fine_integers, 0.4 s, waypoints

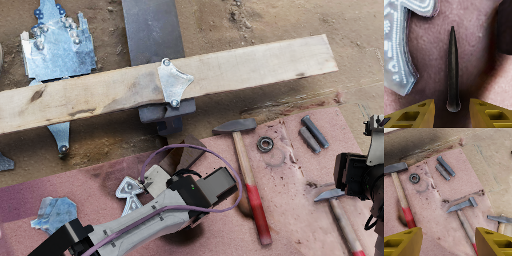R 275 -276 299, 49 -1 -87, 0 -100 1, 47. L 209 47 39, 13 20 -97, 79 -62 -2, 31. Camera 63 -9 1063, 31 3 -95, 11 -99 0
27454,-27650,29923,30319,-31,7905,4738,20920,4731,3911,-26993,-13103,-3194,3069

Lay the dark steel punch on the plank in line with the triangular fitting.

27460,-27651,29934,30310,-11,7914,4816,21239,4917,812,-27081,-13060,-3228,2968
